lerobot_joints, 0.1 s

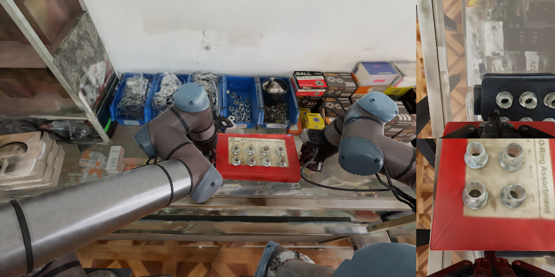R joints 61 -97 130 -117 -79 63, 397 -321 105, 1 20 -98, 100 -3 0, 0. L joints 40 -82 118 -134 -97 42, 409 -18 107, -1 -20 -98, 100 -3 0, 0. Camera 77 1 759, 54 0 -84, 1 -100 1
{"right_j1.pos": 61.2, "right_j2.pos": -97.1, "right_j3.pos": 129.7, "right_j4.pos": -117.2, "right_j5.pos": -79.2, "right_j6.pos": 63.4, "right_grip.pos": 0, "left_j1.pos": 40.3, "left_j2.pos": -81.6, "left_j3.pos": 117.8, "left_j4.pos": -134.2, "left_j5.pos": -97.4, "left_j6.pos": 42.0, "left_grip.pos": 0}

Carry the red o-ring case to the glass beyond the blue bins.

{"right_j1.pos": 58.0, "right_j2.pos": -96.5, "right_j3.pos": 129.0, "right_j4.pos": -116.3, "right_j5.pos": -79.1, "right_j6.pos": 60.5, "right_grip.pos": 0, "left_j1.pos": 38.4, "left_j2.pos": -79.5, "left_j3.pos": 115.1, "left_j4.pos": -134.3, "left_j5.pos": -97.5, "left_j6.pos": 40.6, "left_grip.pos": 0}
